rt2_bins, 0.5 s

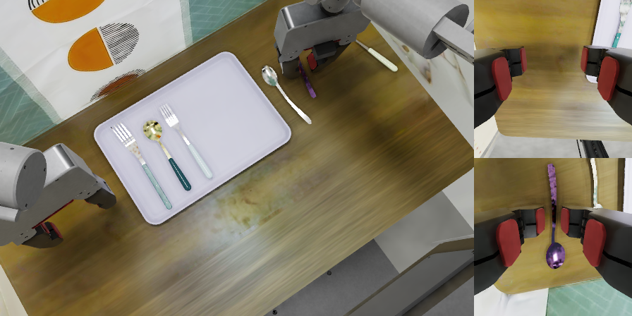R 528 -271 18, 7 -1 -100, 29 96 1, 38. L 493 318 108, 0 0 -100, 0 -100 0, 106. Camera 222 128 1032, 20 -14 -97, -56 -83 0

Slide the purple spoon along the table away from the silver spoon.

0 128 128 128 128 128 128 136 128 128 128 128 128 128 0
